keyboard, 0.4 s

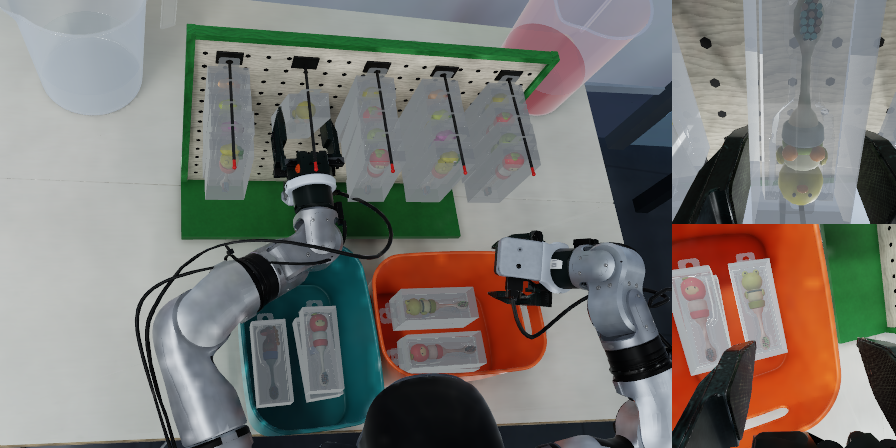R 406 771 307, -38 89 26, 6 -26 96, 60. L 118 702 469, -16 -10 98, -99 -1 -16, 50. Camera 978, 21 89 41, 97 -23 0

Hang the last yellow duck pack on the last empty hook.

R> x1 L> w8 x41
